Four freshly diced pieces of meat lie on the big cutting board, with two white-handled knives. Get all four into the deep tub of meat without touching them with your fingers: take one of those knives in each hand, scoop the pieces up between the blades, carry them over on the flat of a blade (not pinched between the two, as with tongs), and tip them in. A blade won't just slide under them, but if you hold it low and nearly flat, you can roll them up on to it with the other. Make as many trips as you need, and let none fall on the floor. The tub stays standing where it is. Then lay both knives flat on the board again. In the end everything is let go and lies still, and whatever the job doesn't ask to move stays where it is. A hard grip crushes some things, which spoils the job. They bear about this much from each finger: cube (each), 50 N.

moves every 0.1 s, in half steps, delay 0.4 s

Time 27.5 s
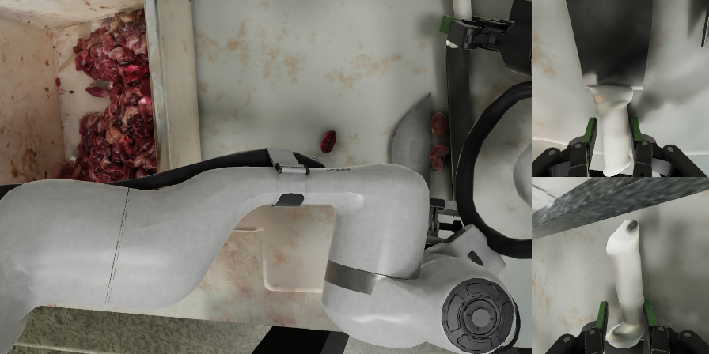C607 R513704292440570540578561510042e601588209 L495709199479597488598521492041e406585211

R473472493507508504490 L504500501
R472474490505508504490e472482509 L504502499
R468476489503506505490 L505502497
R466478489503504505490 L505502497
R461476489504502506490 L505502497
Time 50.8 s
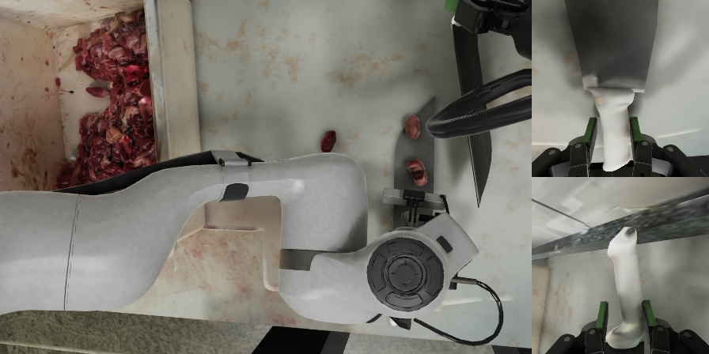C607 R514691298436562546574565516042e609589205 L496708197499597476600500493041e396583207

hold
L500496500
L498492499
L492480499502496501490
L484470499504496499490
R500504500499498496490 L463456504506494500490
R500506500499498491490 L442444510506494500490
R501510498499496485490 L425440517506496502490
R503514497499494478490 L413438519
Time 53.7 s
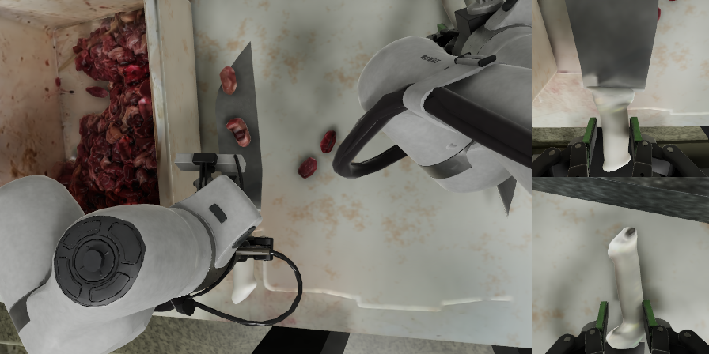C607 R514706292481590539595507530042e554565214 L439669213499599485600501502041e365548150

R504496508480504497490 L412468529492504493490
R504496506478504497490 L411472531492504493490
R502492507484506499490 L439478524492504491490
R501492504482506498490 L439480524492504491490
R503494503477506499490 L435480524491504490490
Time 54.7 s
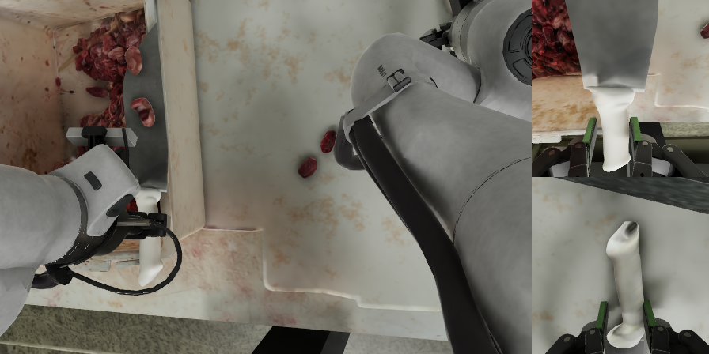C607 R514709293487597522595506531042e530562206 L408661220497598480600504502041e364546134

R506506500463504490490 L423518521467502478490
R506510500471504492490 L449516521473502480490
R506510502470502490490 L460522525471500473490
R506510502468502489490 L470528521472498465490
R506510502468502487490 L474536521471494454490
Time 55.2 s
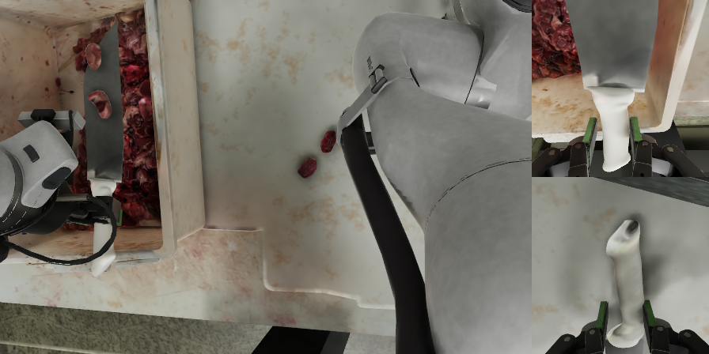C607 R514707292491600504595507531042e525563204 L390661221501595470600500503041e363548137

R506510502472504489490 L480542523474490445490
R506510502478504490490 L490540522481486439490
R503510503484504492490 L499538521486484434490
R505502504489504494490 L506530519491482432490
R505494504492504497490 L511522516496480431490
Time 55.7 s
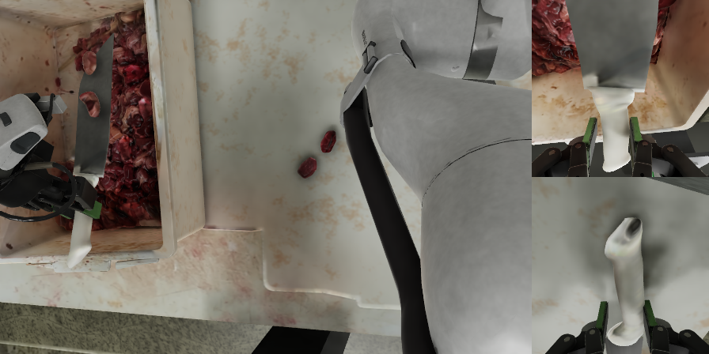C607 R515707292496599488595508530042e525568206 L381666223513588455599489508041e361554146

R505484504494504498490 L513514517500482437490
R505476504494504498490 L514506515503484442490
R505470504494504498490 L515502513505486447490
R503470505494504498490 L511498512503490459490
R501466504494504498490 L511498510506490458490
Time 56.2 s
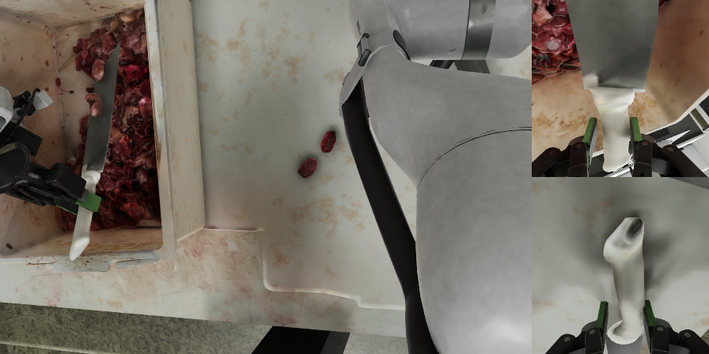C607 R515708291498599483595507530042e525571207 L380671224545576454589460521041e356568148

R501462503494504498490 L512496508505488453490
R501460503496506499490 L510496508505488455490
R500462500496506499490 L508498507505486453490
R501464498496506501490 L508498507508486452490
R499468496494504500490 L510498508508488456490
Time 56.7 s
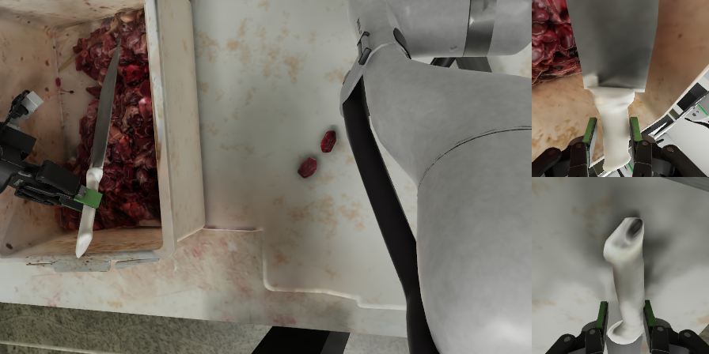C607 R515707292499599483595507531042e525571207 L382672225562566459578443527041e353577145

R501470496494504500490 L508498509507490460490e500536506
R501470496494504500490 L508496509506494468490e501522511
R501470496494504498490 L506494508506496477490
R501472498 L503492509506500483490
R498480499 L502492511505502485490
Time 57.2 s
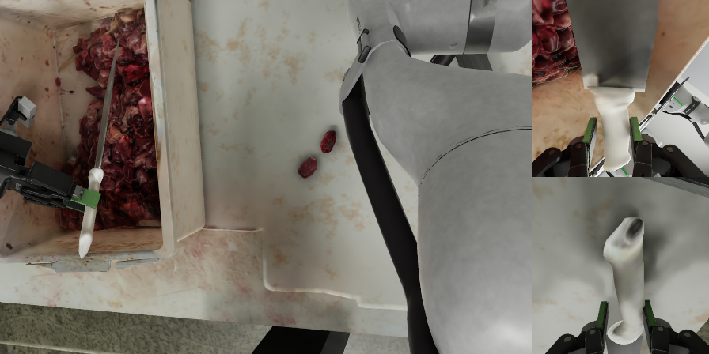C607 R515706292499599483595507531042e525571206 L382672224577554466564430532041e353584144

R498490499 L501492509504502487490
L501494509504502487490
R501506498 L500496506504500489490
R500506500 L499500504503500492490
R502506501
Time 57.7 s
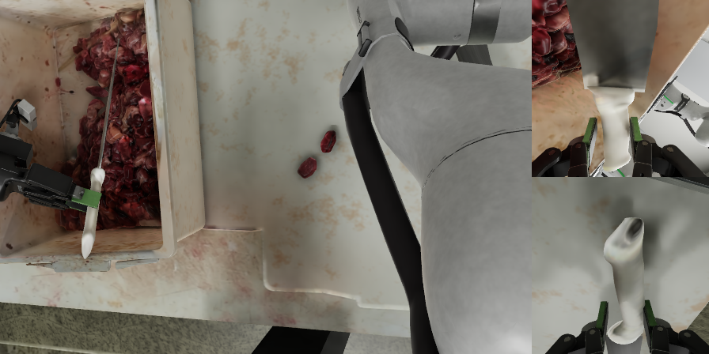C607 R515701292499598481596507529042e525569206 L383672225580550468559426532041e353585144

R502506501
R502506501
R502506501
R502506501
R501504503
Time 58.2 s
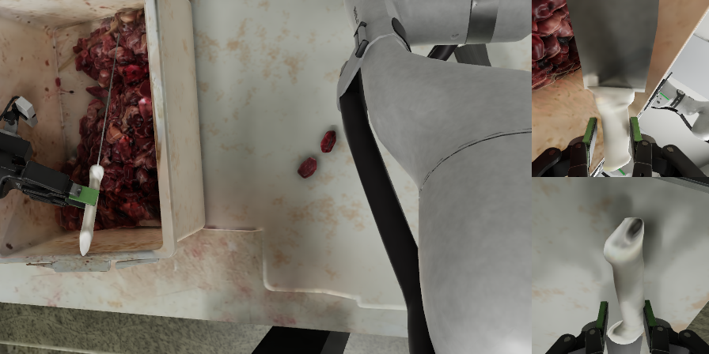C607 R515701292499598480596507529042e525569206 L383672226582547468556423531041e353586145

hold
hold
R499500504
R499500504
R499500504
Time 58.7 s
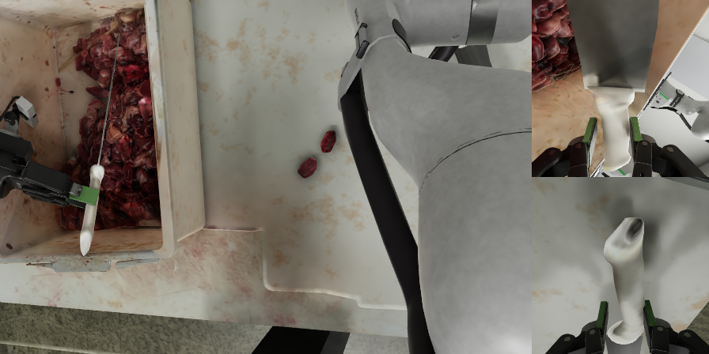C607 R516702291499598480596507529042e525569206 L383672226583546468555423531041e353586145

R499500504
R499500504
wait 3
L503490499500502506490
L503482497502504511490
L506462496504508525490
L505448491507510536490
L502436488509514549490
L501432485511514556490
R494500498503504505490 L503434480512516559490
R489498496504506508490 L506438477513516561490
R470496488507514517490 L522460465514518559490
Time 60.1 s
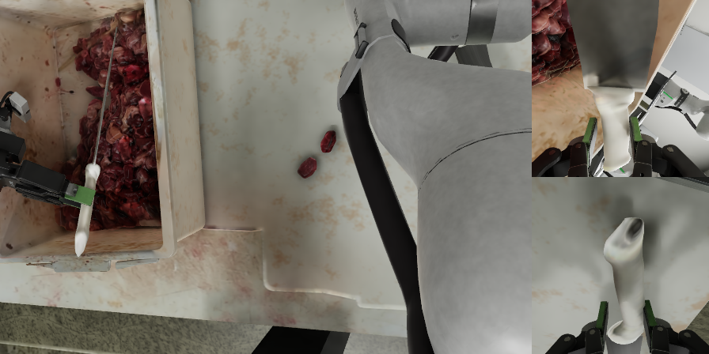C607 R515702292499598481596506529042e525569206 L384666226578553466562426527041e353581144

R455492478509520524490 L537478458517518556490
R443486468509524530490 L557504450516518552490
R439476461509526535490 L570522443516518546490
R448470459508522532490 L563528450515516537490
R451464458508522532490 L565530452516516535490
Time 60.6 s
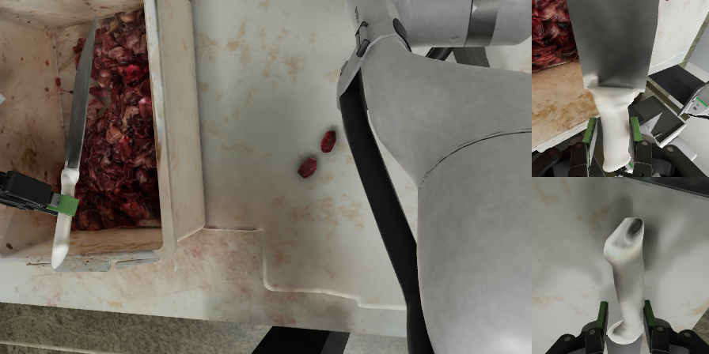C607 R513703294495599485597509524042e525568206 L387651224551578464586449511041e357561136

R449462457507522534490 L568528455518516535490
R453464459509518530490 L558522465519514532490
R451464456509520530490 L565520463518516534490
R449464457510520533490 L567520464520518534490e543436485
R456466460509518528490 L558518471520514530490
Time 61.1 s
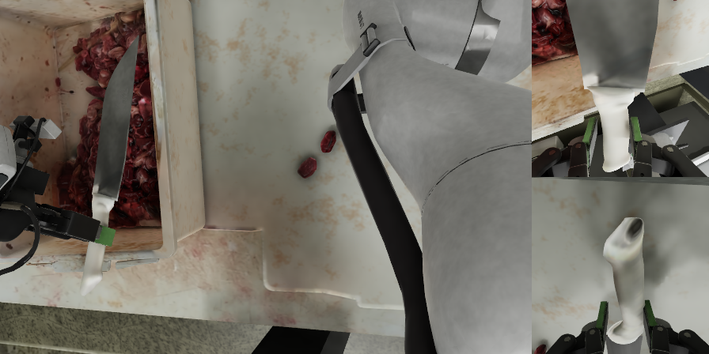C607 R503703291477597495597524510042e526563205 L400654215528589464595469497041e362549130

R455464459509518528490 L563518469519516532490
R452462461511520531490 L564518467520518534490
R458462463510518527490 L555514474520516530490
R456464462512518527490 L562520472520518530490
R453466463512520527490 L568524474521518530490
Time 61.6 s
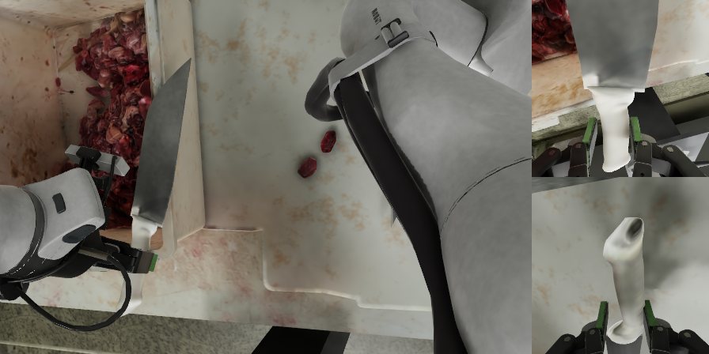C607 R494701288461592505592540498042e530558205 L412656207508595469598487484041e367541128

R465468467509514522490 L554522484518514523490
R472482471507510517490 L547544491516512520490
R476494477508508513490 L536564499515510518490
R481496481507506511490 L528560503513508513490
R484506484504502506490 L521572505509504510490
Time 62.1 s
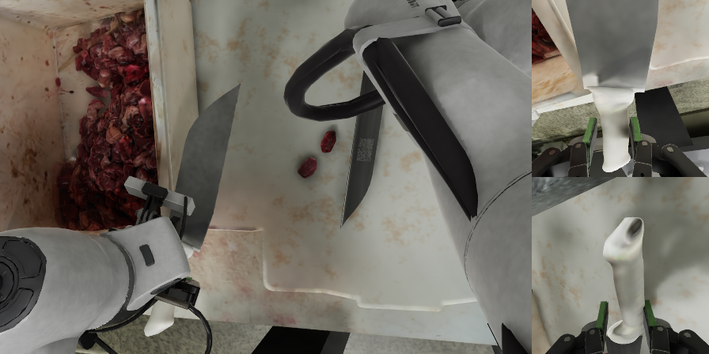C607 R485699284447583518583555489042e535556206 L423659200487596477596506472041e373534132

R489514488 L513582511511502506490
R488518492 L508596513509500503490
R488512498 L508600515509500503490
R487506500 L511602518508500503490
R489502502 L515602518508500501490
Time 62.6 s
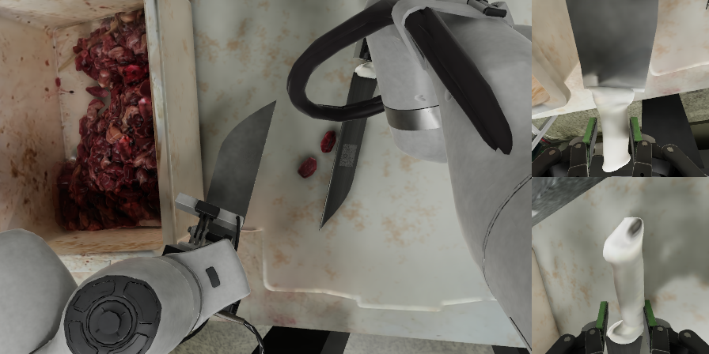C607 R483701282443580522579560487042e537557207 L427670198477596482593516468041e378530147

R489496502 L523604518507500498490
R489494502 L529600514506498494490
R489492501 L526594511504498493490e457604564
R491492501 L524572510504498493490
R492492499 L523564508502498494490
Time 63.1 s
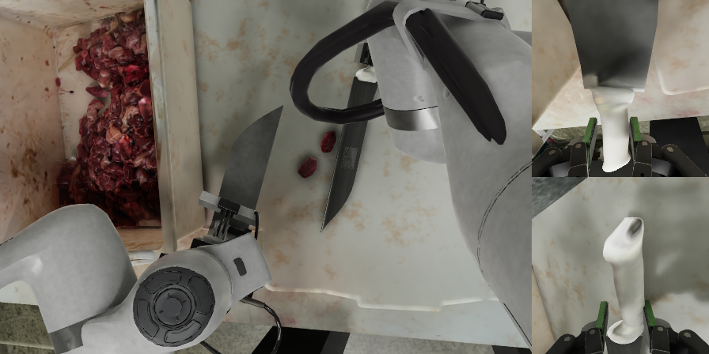C607 R483704281443580521579560487042e537559208 L425687198471594484592523467041e378536164

R492492499 L518556508
R492492499 L519550506
R496494499 L519546506
R498496499 L521538505
L520534504
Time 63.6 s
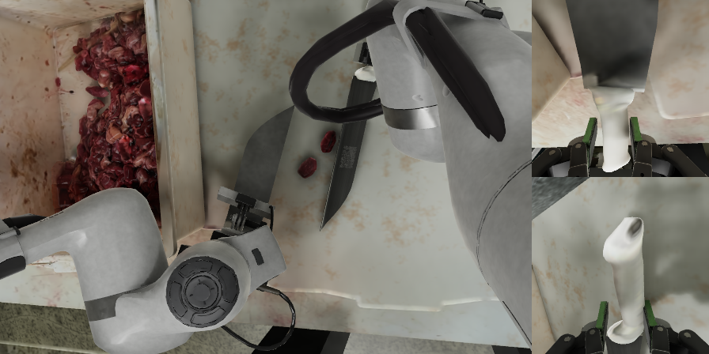C607 R482704282443579522579560487042e537560208 L426699199472595484592522468041e374548173

L520532504
L518532504
L518528504
L518526504
L518522504
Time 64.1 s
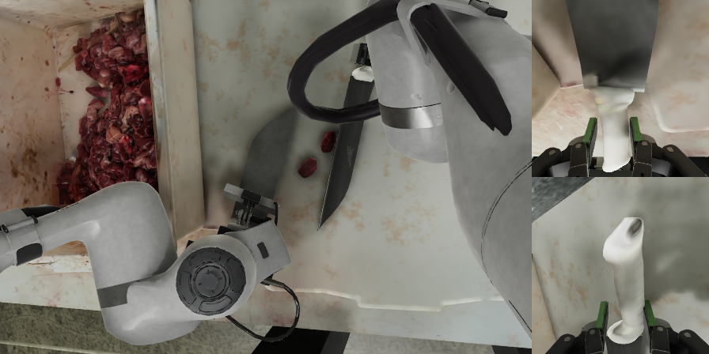C607 R481703282443579523579560488042e538559209 L426704199473595484592521468041e373553176

L516518503
L516516501
L516514501
L516512501
L514512503
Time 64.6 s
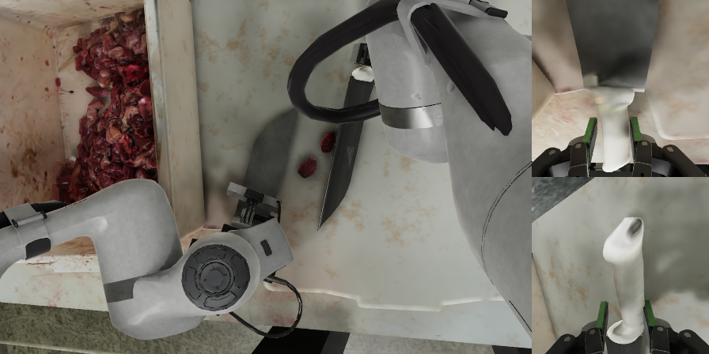C607 R481703282443579523579561488042e538559209 L427706199473595484592521468041e372556178

L515510501
L510508501
L506504502
hold
hold
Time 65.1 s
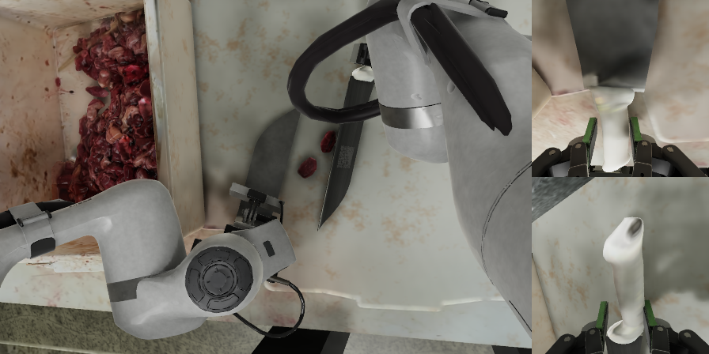C607 R481703282443579523579561488042e538559209 L428707200473595485592521468041e372557178

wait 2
L498498499501500504490
R498498499 L501498498500500506490
R498500499 L501498498501500509490
R496500501 L503498499502500511490
R494500500501502498490 L511498498501500509490
R493502502 L518498496502500507490
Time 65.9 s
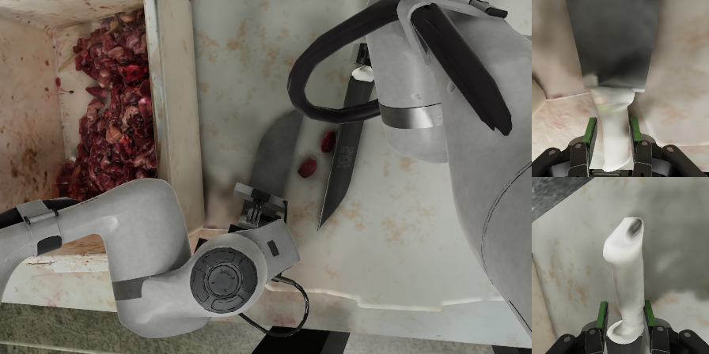C607 R481703282443579523579561488042e538559209 L429708200473595486593521469041e372558179

R493502502 L525500494
R492502504 L530498493
R494502506 L532498494
R493502508503502499490 L532496494497500501490
R490502509504504499490 L529496495
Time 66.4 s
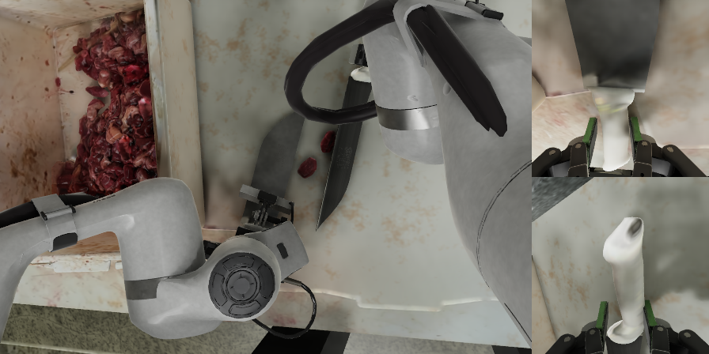C607 R481703281444579523579560487042e537559208 L430708199469594487591526469041e375559183

R488500511507504498490 L527494494
R484496511509506499490 L520494496
R480492514511506498490 L516494497
R478490516513506498490 L511492499
R476488515514506496490 L507492498
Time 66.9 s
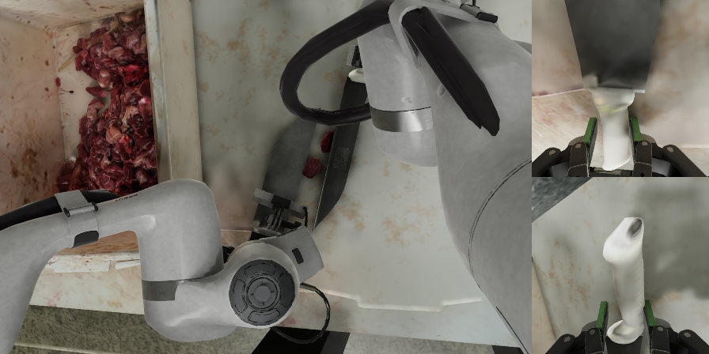C607 R480703281444579525579560486042e536559208 L435709198468594487591526468041e376561186

R478488516511504498490 L507492498
R477486518509504497490 L507492498
R475486519509504499490 L511492499
R474486521507504498490 L509494499
R474488521506502500490 L508496501
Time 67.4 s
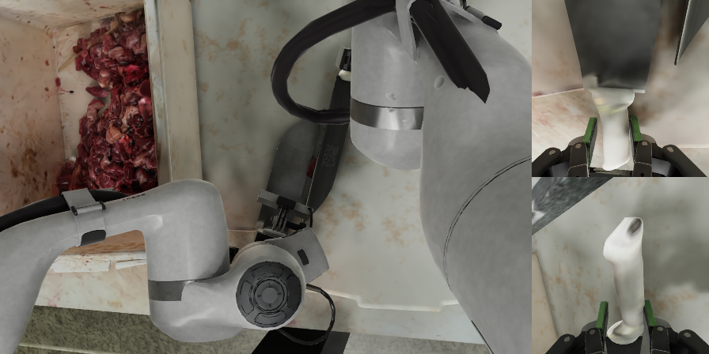C607 R476701281447578532579559487042e534559207 L436709198468594487591527469041e377562187

R474490521506502500490 L504498499
R476494521
R476496521505502497490 L498500499498502499490
R473496523 L498500499494502492490
R469498523 L498500499492502485490
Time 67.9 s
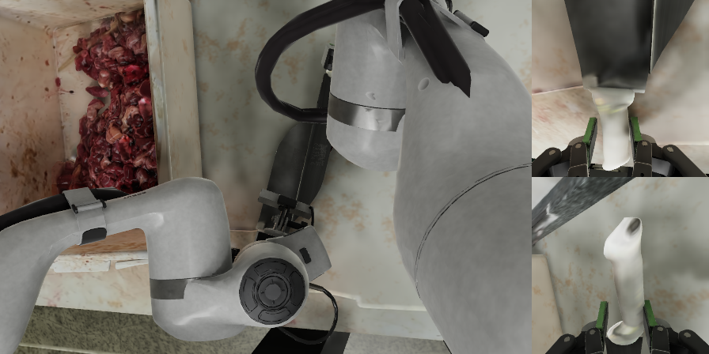C607 R472697282447577535579560487042e531558205 L437708198468594486591527470041e377562187

R467502523 L498500499491500478490
R465508524504504499490 L501500498489498471490
R465516524e469534498 L501500496487498468490
R465522524 L501500496487498468490
R469526523 L501500496491498476490e462510451
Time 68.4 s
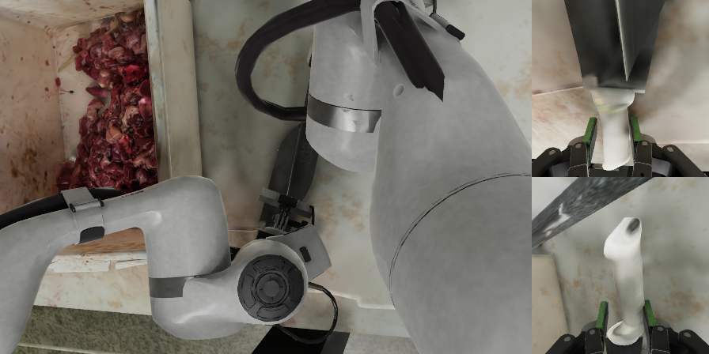C607 R467694284448577537580559488042e529558204 L437708198470594484592524469041e375562185

R471526522 L503502499496498482490e472510465
R477516524 L507502498498498487490
R482504523 L509502499499500489490
R507494517 L508502501501500492490
R530486510 L506500502500500494490
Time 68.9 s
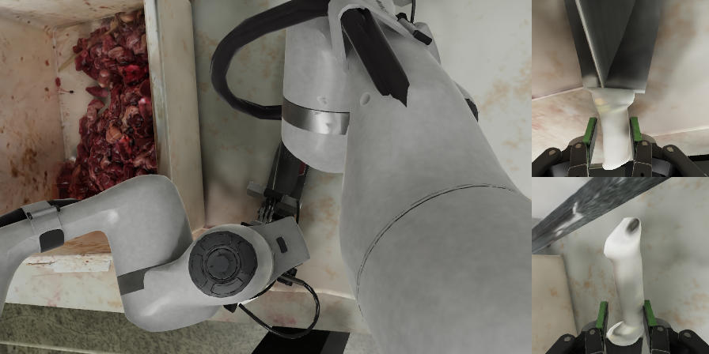C607 R461693285448576538579560489042e526559203 L436708198483596478594509468041e370562178

R561488500
R587488491502502501490
R603488484e528442486 L496502501
R578486486 L496502499
R565498507501488503490 L497502497
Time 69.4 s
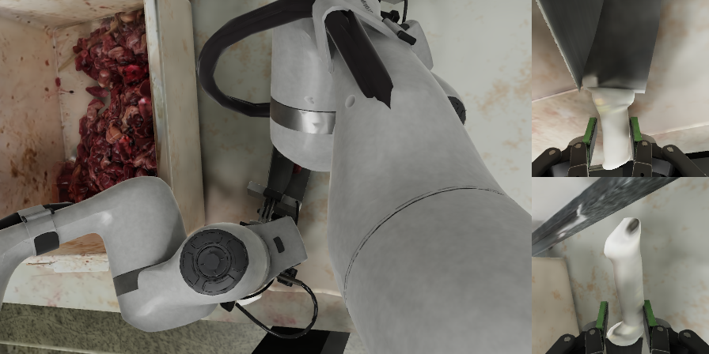C607 R462692286449577539580559487042e526559203 L438708198486596477595506468041e368563177

R547508524501480503490 L499502497
R532512530501480504490
R516528529497484508490
R499540521496488507490
R489548515496490507490
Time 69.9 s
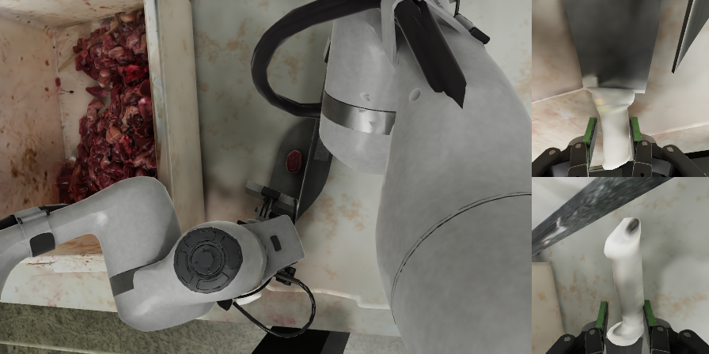C607 R476692285451578539581557488042e529554202 L437708198488597477595505469041e368563176

R484550518496490505490
R483540520496494505490
R485536520498496506490
R485532518498498506490
R486534516498498506490
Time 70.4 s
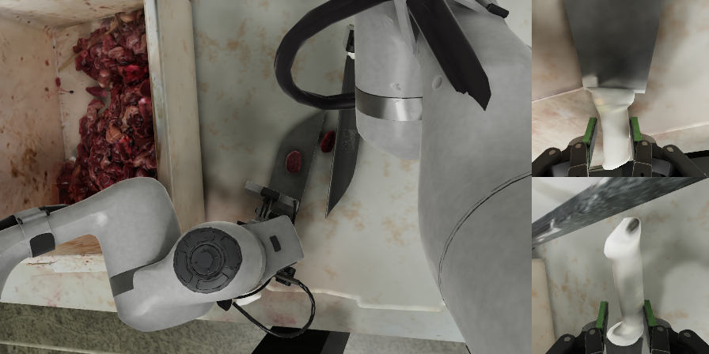C607 R481695288448578534582557495042e533556205 L437708198488597477595505469041e368563176

R486534516498498506490
R487536515498498506490
R487534515498498506490
R487528515500498506490
R487522515500498506490
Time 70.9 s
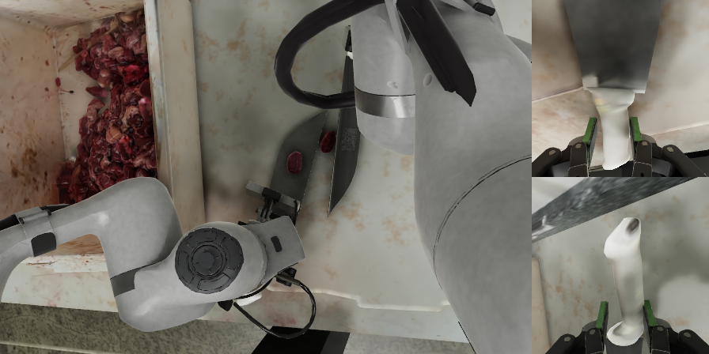C607 R480699289448578534582557495042e532559206 L438708197487597477595505468041e368563176

R487518513501498504490
R489514513
R489514513
R490514511
R492514510
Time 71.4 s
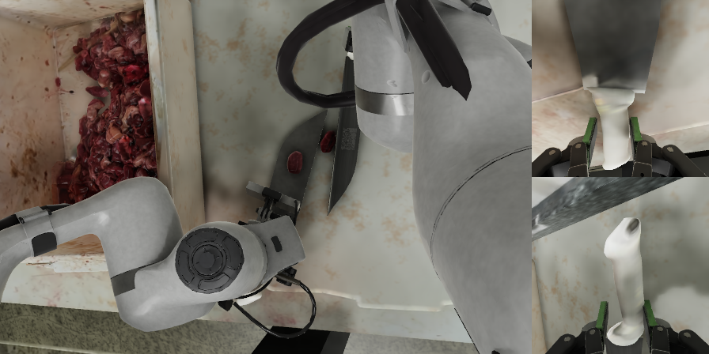C607 R480701290448578533582557495042e532562207 L437708198487596477595505468041e368563176

R496512507
R498510506
R503506505
R506502502
R506500502
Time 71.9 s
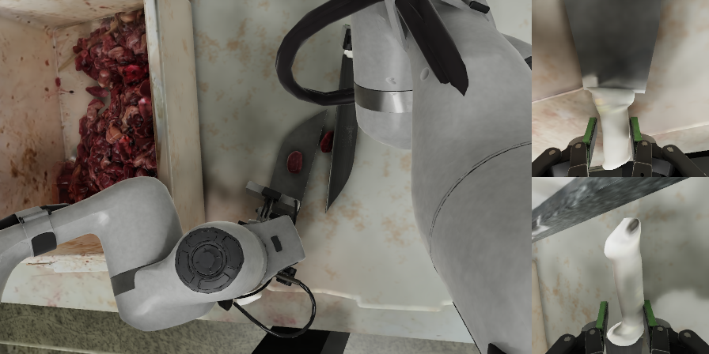C607 R478702291446577533581558496042e532563208 L437708198487596477595505468041e368563176

R504498499
hold
hold
R499498497
R499498497
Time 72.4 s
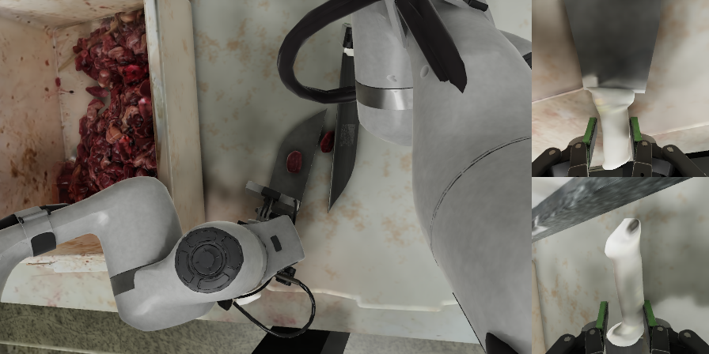C607 R478703291446577533581558496042e532565208 L437708198487596477595505468041e368563176

R499498497
R499498497
R499498497
R499498497
R499498497
R499498497
R499498497
R499498497
R497498497
R497500497 L501502498501498504490
R494500498 L501502498502500507490
R494502498 L501504498503500509490
R494502500 L498504499501502509490
R495504503502500501490 L496502501502502507490
R492502504504504499490 L493502502500502506490
R489500507508506501490 L491502501
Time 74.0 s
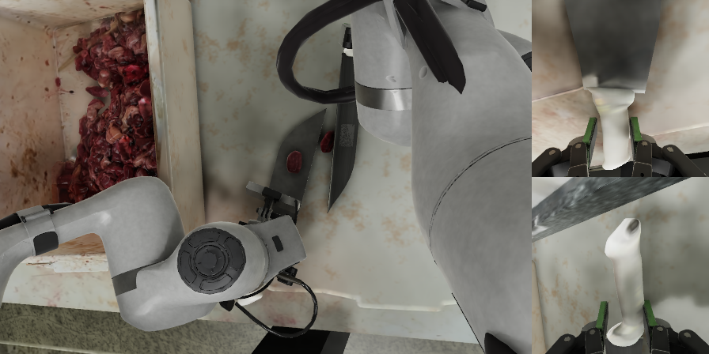C607 R478703291446577533581559496042e532565208 L438708197487596477595506469041e369563177

R486496510513508500490 L491504501
R485492514516508497490 L491504501
R486488516516508495490 L491502501
R482484517516508495490 L491502501
R480482516514508496490 L493502502
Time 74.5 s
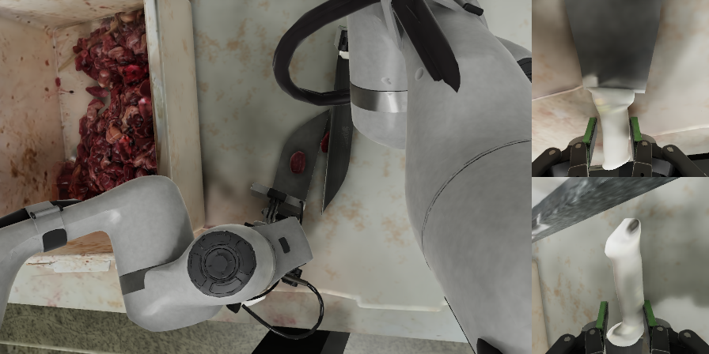C607 R476703290445576534580560495042e530565208 L439708197485596478595507469041e370563179

R480480516512506496490 L496502501
R480480514510504495490
R482480515508504494490
R484486516504504495490 L503502503
R484492516501504496490 L506502502
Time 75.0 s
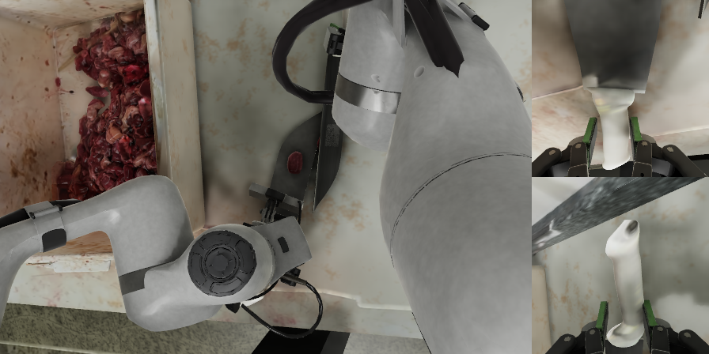C607 R472701291447573542580560496042e527565206 L438708197484596477595509470041e370562179

R484500516497506497490 L506502502
R482508515492506497490 L506502502
R477516518488504498490 L506502502499500497490
R477524520487504500490 L501500503497500497490
R477532524487506500490
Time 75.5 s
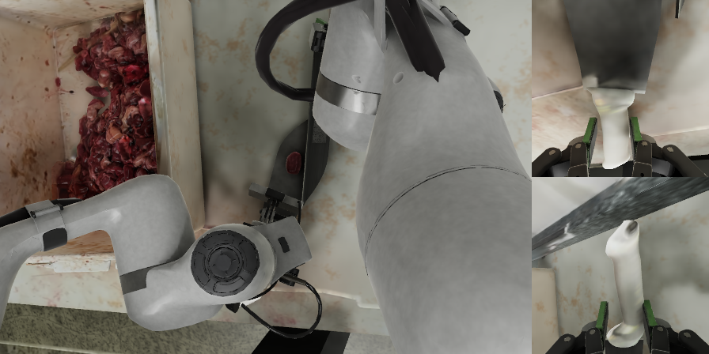C607 R467698293447572544579561496041e525565205 L437708197482596477595510469041e370563179

R479536525487508502490 L497498501497500495490
R479534525491508501490 L498496499496500494490
R478530522494508500490 L499494497496500492490
R484524522499508497490 L501494496496498492490
R489518521501506496490 L501496496497498495490
